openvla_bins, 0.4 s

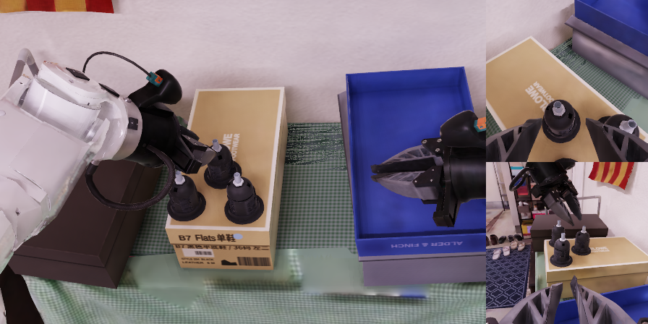R 169 20 912, -85 8 53, 28 -77 57, 15. L -55 -17 1013, 59 12 80, 65 52 -56, 47. Camera 957, -14 -61 -78

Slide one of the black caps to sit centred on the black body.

128 128 128 128 128 128 44 132 143 100 140 99 83 132
